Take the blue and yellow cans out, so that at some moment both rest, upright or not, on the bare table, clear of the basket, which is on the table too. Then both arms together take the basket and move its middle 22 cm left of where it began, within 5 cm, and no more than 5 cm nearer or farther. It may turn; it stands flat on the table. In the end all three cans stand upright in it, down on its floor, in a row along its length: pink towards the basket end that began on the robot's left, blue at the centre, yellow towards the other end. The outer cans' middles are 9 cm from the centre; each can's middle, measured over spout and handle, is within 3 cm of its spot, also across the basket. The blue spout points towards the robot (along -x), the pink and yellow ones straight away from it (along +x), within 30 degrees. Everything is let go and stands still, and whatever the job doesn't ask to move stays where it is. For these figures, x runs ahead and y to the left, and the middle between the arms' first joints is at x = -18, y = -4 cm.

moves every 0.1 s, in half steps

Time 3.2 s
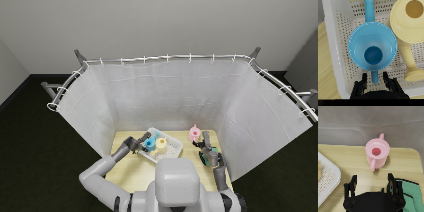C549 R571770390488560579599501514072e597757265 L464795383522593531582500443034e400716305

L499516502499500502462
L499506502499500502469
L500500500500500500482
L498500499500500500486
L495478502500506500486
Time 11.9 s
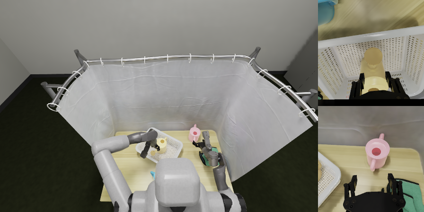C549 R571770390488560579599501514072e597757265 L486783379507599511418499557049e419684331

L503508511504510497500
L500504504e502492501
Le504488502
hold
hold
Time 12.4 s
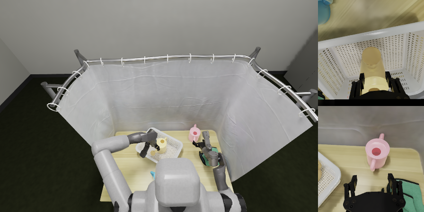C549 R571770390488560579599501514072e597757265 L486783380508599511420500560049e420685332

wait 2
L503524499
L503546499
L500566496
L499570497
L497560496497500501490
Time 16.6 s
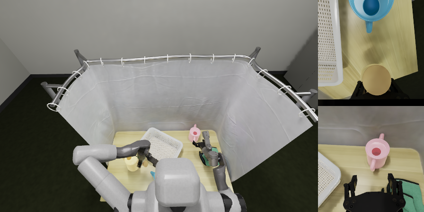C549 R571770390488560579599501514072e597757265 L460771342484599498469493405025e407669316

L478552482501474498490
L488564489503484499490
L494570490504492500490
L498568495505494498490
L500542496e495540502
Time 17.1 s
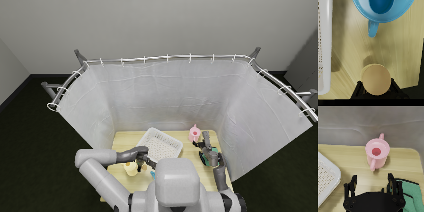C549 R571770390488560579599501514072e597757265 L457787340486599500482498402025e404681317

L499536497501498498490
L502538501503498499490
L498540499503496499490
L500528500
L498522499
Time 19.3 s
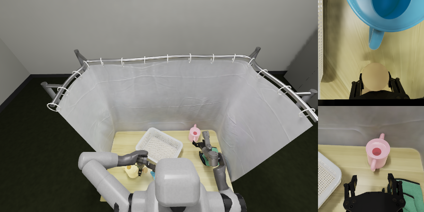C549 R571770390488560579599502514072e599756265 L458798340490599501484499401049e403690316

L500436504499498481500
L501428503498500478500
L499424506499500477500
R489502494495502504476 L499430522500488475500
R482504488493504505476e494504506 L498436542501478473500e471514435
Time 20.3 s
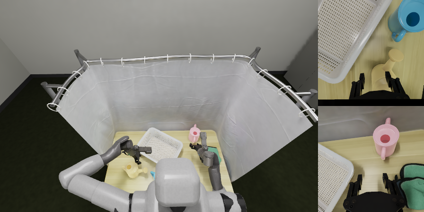C549 R561772383487570570599517502049e587760266 L458777356525597504514500401049e392687297

R438506460483516527500 L492500575503462486500
R436506459486518531500e423508475 L493502573503462486500
R436508459487520534500 L493502573504462488500
R437510457488520535500 L493502573506462489500
R439510458492520536500e484490449 L493500573507464488500e503526511
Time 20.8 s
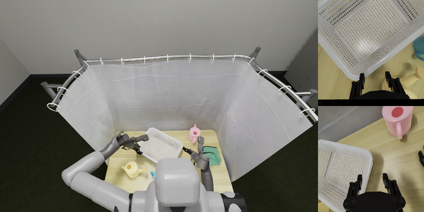C549 R545774374478572566588544482049e570760259 L457777375533593518547500412049e393690301

R441512457493522535500e511488445 L494502571507464488500e504530509
R448522457496520529500 L495502572509462487500
R444530456499520531500 L495502570508462489500
R449540459498518529500e530476435 L495504570508464489500
R458546464497514523500e545480454 L496506563509468491500
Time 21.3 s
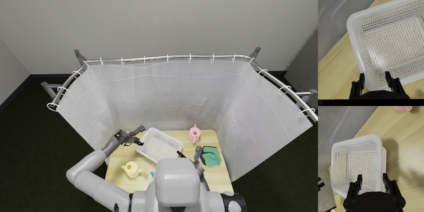C549 R533778366472565571568566467049e573756245 L456777393534587537573500432049e395695304

R477536474498506512500 L496506541507478495500
R485526481499504506500 L497512530505484496500
R491520486499504506500e534494496 L498518529505486496500
R489520487497502505500e540496501 L499520527504488497500
R494516490499500502500 L499516520504490497500
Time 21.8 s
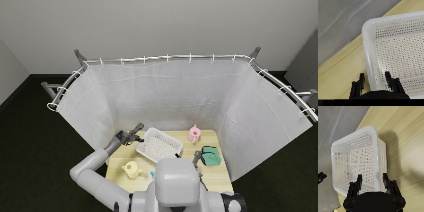C549 R530783363470562572562570465049e580754241 L455780401531583545582500443049e397698306

R492510494 L500510513501492498500
R498510492 L499510511501494498500
R498506495e528500508 L501510512503494499500
R498506495e530500512 L499512511503494499500
R500504496 L502510510501494498500
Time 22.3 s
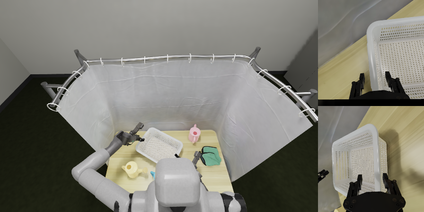C549 R529784363470562573561571465049e584754242 L455783404530582549585500448049e397700308

R500506496 L500510509
R502504496 L501506507501496498500
L500504504e501512498
Le501510498
hold
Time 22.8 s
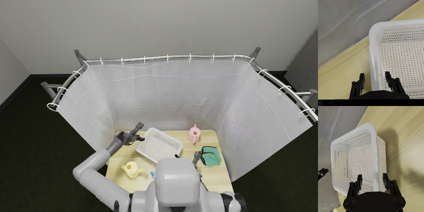C549 R529785362470563572561570464049e584754242 L455784405529582550586500450049e398702308

hold
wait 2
R494516506499502502500 L503518506
R492532511 L507534513
R487542520 L510548515
R487542529 L510552515
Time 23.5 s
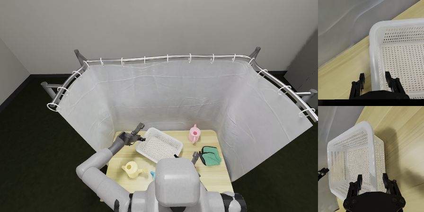C549 R528791365470563572561571464049e584755245 L456790408529581550586500450049e400704311

R489532526500500500487e505512532 L510544512499502502486
R491524520502500501487e511508526 L505532507499502502486
R494514511501500498460 L503516504500500500460
R498506504500500500463 L500508500500500500462
R500500500500500500476 L497502501500500500475
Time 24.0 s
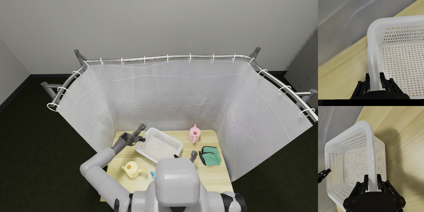C549 R526794368470562572561571464020e584757249 L458795409530582549586500449023e403706314

R503502499500500500481 L495502502500500500477
R503502499500500500481e514500508 L495502502501500503477
R503504499500500500481e514500508 L496502500501498503477
R489490512499496497490 L478490504501496503490
R476478524498494499490 L460478508500492500490
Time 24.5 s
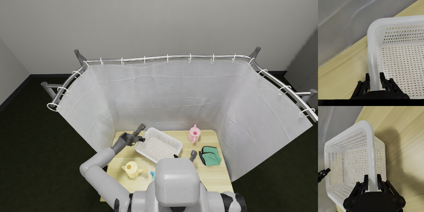C549 R525794369469563571562570465020e585758252 L456795409529582549587500450023e402706313

R462474537502488501490 L439474508500486500490
R455480542502486501490 L429478505502484501490
R451488542502484501490 L421486499502482501490e477502463
R449492541502484501490e502510569 L421490494502482501490e478504461
R450494534502484501490e504506568 L423496491502482501490
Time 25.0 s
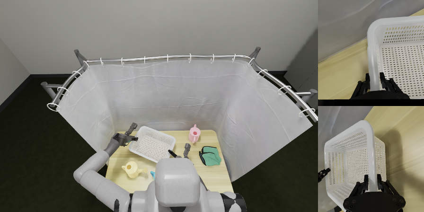C549 R513791378459563566565571473020e581761265 L440791409522582553592499462023e398705306

R451494533503484499490 L427496488502482501490
R449494527503486499490 L426496485502484501490
R447494524500486500490 L427496484501484503490
R448496522500486500490 L428498482501484503490
R448496522502488501490e498496558 L430496483502486501490
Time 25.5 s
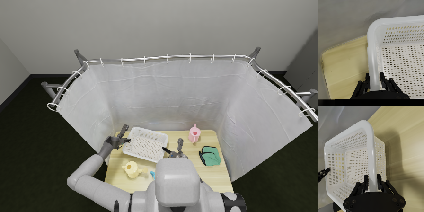C549 R500791383451563561568571482020e578761278 L423791404515582555597500474023e394703298

R446496521502488501490e502494560 L430498483502486501490
R448494525503486499490 L432498482500484500490
R447496524501486498490 L431498481500484500490
R448496522500488500490 L434496483502486501490
R467496514502492501490e504490543 L456496490501490503490
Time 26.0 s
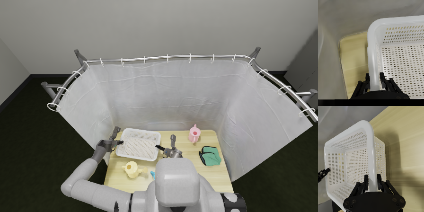C549 R487791387445563555570571489020e575760289 L408791400509582557599500485023e391701292

R474502511502494501490e511488540 L465502493501494503490
R473504513 L464506495500494500490
R472506510500496500490 L462508491
R480504508 L472506494500496500490e498508490
R486504506e509490525 L477508497e499510493
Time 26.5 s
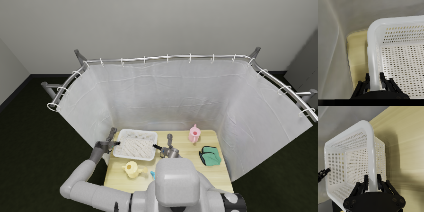C549 R481793389443563553570571492020e574758295 L402793398507582557599499489023e391701290

R486506504e514490528 L479508498
R490506506 L482508500
R492504507503498499490 L484506500
R493506505 L484508500
R491506504 L484508500
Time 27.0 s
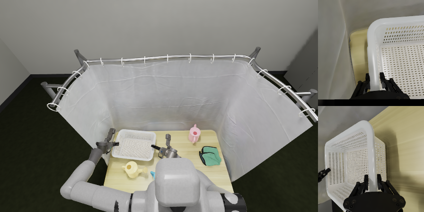C549 R478794389443562553570571493020e575757299 L399794398507582557599499489023e391702290

R492506502e510492519 L485508499
R496504503e513492518 L489504499
R504502502 L496504498
R505502503 L496502498
R505502503 L496502498
R505502503 L496502498
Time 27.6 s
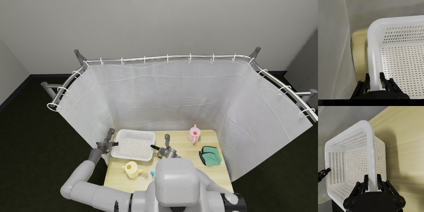C549 R476794389442562553570571493020e575756301 L397795398507582557599499489023e391702290

R505502503 L496502498
R504502502 L496502498
R504502502 L496502498
R504502502 L496502498
R504502502500502500529 L496502498499498502525
R504502502500500500529 L496502498499498502525
R503500499500500500525 L499502497500498500522
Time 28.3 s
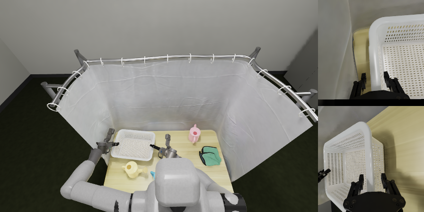C549 R477795390443563553571570493041e576756301 L396795398505582557600501490042e391702290

R496496498499500502507 L504498500501500498506
R512472499e523492512 L505470496
R528450499e538490514 L505444491
R549440506503498495500 L510418485500508500495
R554444504502498492500 L522412476497514501495
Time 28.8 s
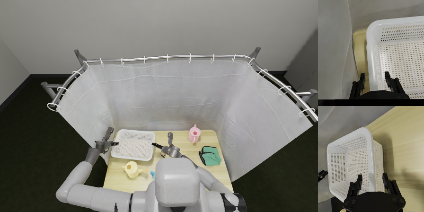C549 R484787390444564552572569492048e583754303 L398785394507583555599500487045e389699286

R565462510502500488500 L540438472495524502500
R567478511501500485500 L554470467492532502500
R570488513500502482500 L560490464490536502500
R570490513501502480500 L558494463489536503500
R570492510501502480500 L559498461488536505500
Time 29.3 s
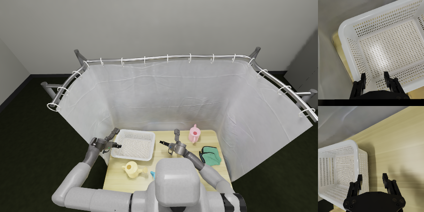C549 R502783392455572553582557491048e591752305 L410780385519588543591501458043e388696282

R570492510503502481500 L561498462488536505500
R569490512503502481500 L561498462488536505500
R569492512501502480500e522492501 L563498463490536506500
R570490513503502481500e522492501 L563496463492536507500
R570492510503502481500 L564496461492538507500
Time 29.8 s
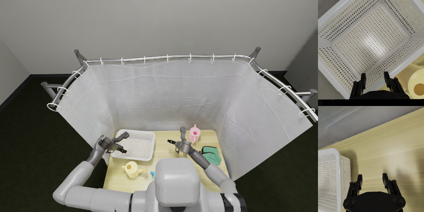C549 R520782394470578555590542490048e598749305 L424780374524593527573501431043e389696284

R572494509501502480500 L564498461492538507500
R569492512503502481500 L564498461492536507500
R570492513505504482500 L564498461493536510500
R571494511503504481500 L561498462494538511500
R571492511503504481500 L564498461495538509500
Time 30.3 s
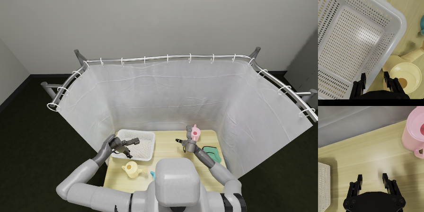C549 R538781397485581557596526488048e605745305 L438780364522597512547501412043e390696288

R570492513505504482500 L562498461495538509500e507514524
R571492511505504482500e538474502 L563498459494538511500e508516527
R572494509503504481500e539472503 L565498460494536511500
R570500510506504480500 L565498460497538510500
R566508508505504482500 L562498461499538511500
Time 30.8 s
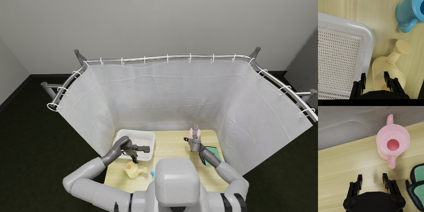C549 R556780400501579561598511484048e613741304 L452780354514599502516500401043e392699296

R563522504504506484500 L563498459499538511500
R562530506504506484500 L563498459499538511500
R551532502500504487500 L562498461501538512500
R544528503501502489500 L560498460502538513500e529480561
R522516501 L558504459501536512500e534476564
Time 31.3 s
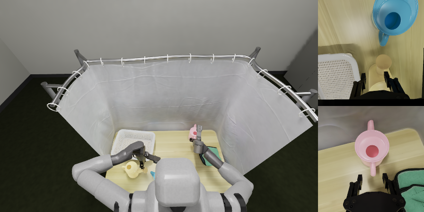C549 R569786402512576564598501481048e616739302 L467780344503600499484500401043e397698308

R507510495 L547510466503532511500
R497504496 L535510478503524506500
L529510479502520505500
L525510484502516505500e528478537
Re505490507 L523510483500514504500e527474535
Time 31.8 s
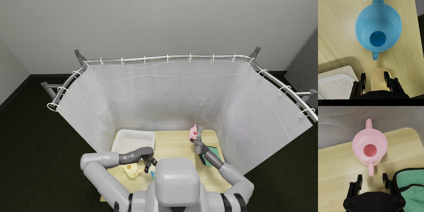C549 R570787401512576563598500480048e617739301 L475783339497600501466500406043e404695318

Re507490508 L516508491503512504500
L515506490501510503500
L512506490501508503500
L512504490501508503500e517484518
L512504490502508501500e517480518
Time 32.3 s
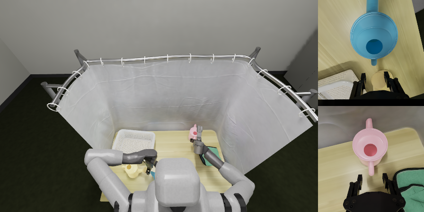C549 R570787401512576563598500481048e618738302 L477785337494600502460500409043e408693323

L510504494502508501500
L508504493
L506502497
L504500497
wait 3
R502516508 L503518499503502506500
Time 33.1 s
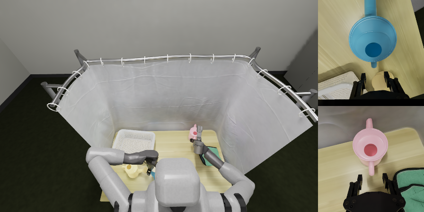C549 R570787402512576564598500481048e618738302 L479786336493600504456500410043e411692325

R502532517 L501536498505502512500
R505546521 L499550497505502516500
R504548522 L498556499507500517500
R505540516498502499480 L499546497506500514485
R502530513498500499480 L498532495504500509485
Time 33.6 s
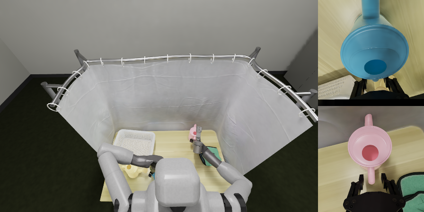C549 R571796406512576563598500481036e615739303 L479797335482598508456499410034e422696333

R499516506500500500460 L497514501503500506462
R499506502500500500470 L494502511506502506470e535462519
R498502499500500500483 L496498512504502502482
R498502499500500500486 L498498504500500500485
R498486499500500500486 L498476508500504500485
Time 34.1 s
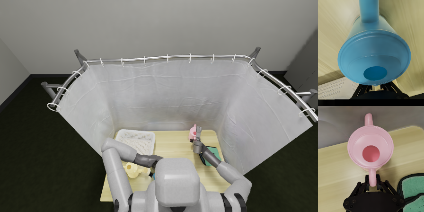C549 R571797407512576563598500481015e615739304 L479797336480598510455500411015e428689336

R498470499500500500486 L496454516500510500485
R501464503 L496436525503516499490e503412490
R504466505 L495428527503518499490e502406483
R503472504 L496424529502518501490
R503480504 L498452521502510501490
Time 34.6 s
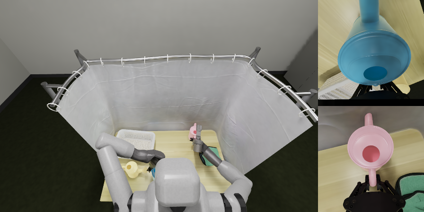C549 R570791406512577563598500481015e616738304 L478783340481598511444499417015e427672334

R503490504 L497454523504510500490
R505496503 L492444523500516500490
R505496503 L491430534503520499490
R504496502 L484438546503522499490
R504496502 L479446552502524501490e464474458
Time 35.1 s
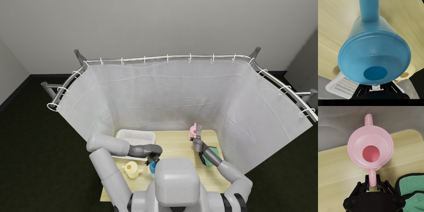C549 R570790407512576563598500481015e616738304 L476769348484597515430499428015e424659325

L484468539502512501490e469498477
L485484540501510498490
L477490551501520498490
L465492565501520498490
L463496564500520500490
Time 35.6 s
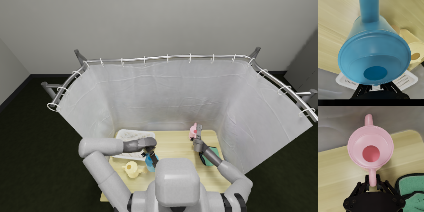C549 R571790407512576564598500481015e616738304 L470765361487597518419500441015e417658320

L465498565500520500490e469530490
L466500563500520500490e465538493
L470502561499520497490
L469500563501520498490
L465500565500520500490
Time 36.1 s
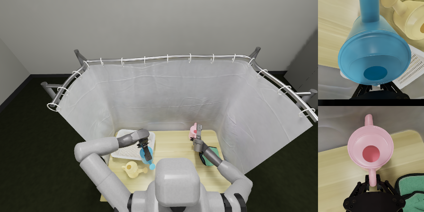C549 R571790407512576564598500481015e616738304 L462765377491597521409500459015e412664318

L466500563500520500490e483534502
L465500565500520500490e482540504
L469502563499520497490
L470500565499520497490
L468500564500520500490
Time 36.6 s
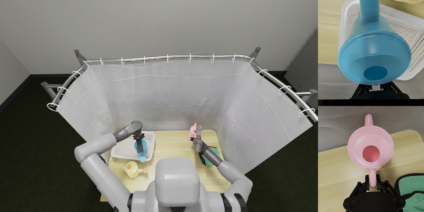C549 R571790407512576564598500481015e616738304 L454765391495597522403500476015e410669319

L468498564500520500490e501530514
L469498563500522500490e501534514
L469500563499520497490
L471500559499518497490
L481500540501512498490
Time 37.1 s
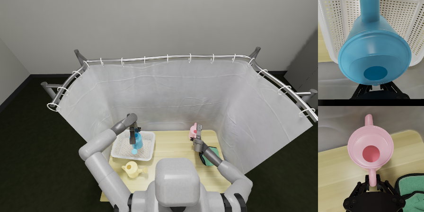C549 R571790407512576564598500481015e616738304 L446765407499597522400500496015e412675324

L486502531500510500490
L488502530500512500490
L486502531500510500490
L489502526498508499490
L493502517
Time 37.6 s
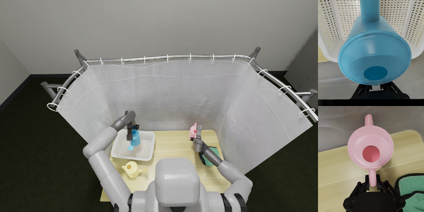C549 R571790407512576564598500481015e616738304 L443766414500597522400499505015e415678327

L495502513501502498490
L496504512501504498490
L497504510498504499490e513494509
L497502510498504499490e515490510
L492500511499504502490
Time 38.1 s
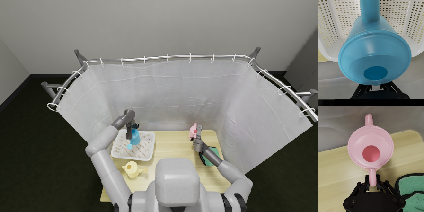C549 R571790407512576564598500481015e616738304 L442767417502597522400500508015e418678329

L489502512500504500490
L496502507
Re504492505
Re504492505 L504498500
hold
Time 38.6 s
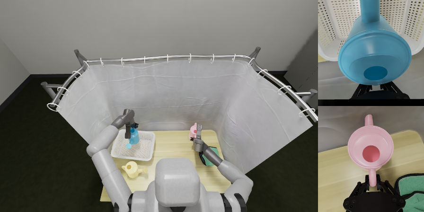C549 R571790407513576564598500481015e616737305 L440767419502597522400500510015e419679330

hold
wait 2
R477502492 L501520498
R457500486499496502490 L500542496
R438500480499494502490 L498558495
R437500478500494500490 L499564493
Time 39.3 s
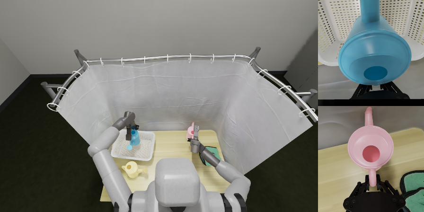C549 R563790404511576564598500483015e613739306 L441775419503597523401501510015e419682331

R431502477500494500490 L499566493499502502490
R433502478500494500490 L499566493
R433502478499494502490 L498566495
R433502478 L497566494
R434502479500494500490 L496560495
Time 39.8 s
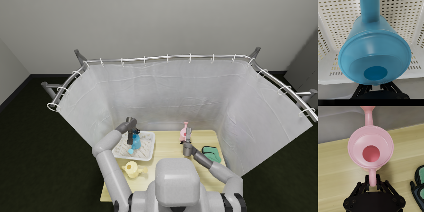C549 R549790400509576564599500486015e606743308 L441789418503597522401500511015e421689333

R433502478500492500490 L497554496
R435500477e457522500 L496534498
R433498478499496502490e454524498 L496520498
R434504476499494502490 L497508501502500501527
R439504479 L498504499502502501527
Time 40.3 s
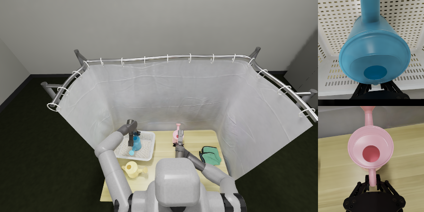C549 R531789395506575566600499492015e595748307 L441796418503597523401500511027e422692334

R438516476498494499490e403562435 L496502498499502502523
R436536463492498507490 L496500500499500502506
R455536478 L496470500
R458536485497496501490 L496444498
R476528490 L497426496500496500500
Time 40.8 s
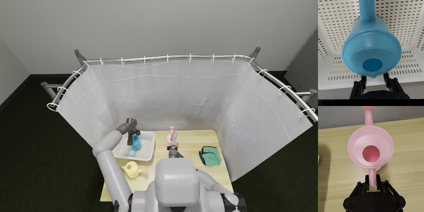C549 R520795390503576564600501495015e582756300 L441791417502598522401499511041e421690333

R491514495e482508483 L498424490498492499500
R498508499e483510482 L496426486498492499500
R497508496499502502531 L489450469493480501500
R498504499500500500531 L483474450488470501500
R498500499500500500526 L479492441487466500500
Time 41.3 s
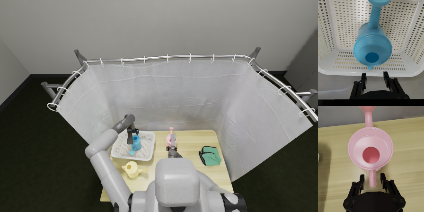C549 R519797389503576565600500495041e579757296 L439778409499599515400501492041e415681328

R498502499498500499507 L477498440487464500500
R499478488 L478500439485466499500
R500452479e475512471 L480500440486466497500
R506434476e446522431 L480500444488468498500e468508471
R515438472501500503500 L483500448488470496500e468512471
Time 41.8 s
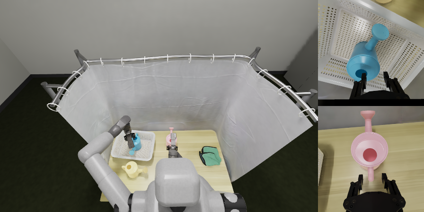C549 R520787386504576565600498496045e573760290 L434777394499600502408500461041e409679322

R518456475 L491502461492476494500
R534470487501498503500 L487500457491474495500
R553476494504496502500e539504482 L484500446489468494500
R570482501504496500500 L480500440488464493500
R569486503504496500500 L481500438489464492500
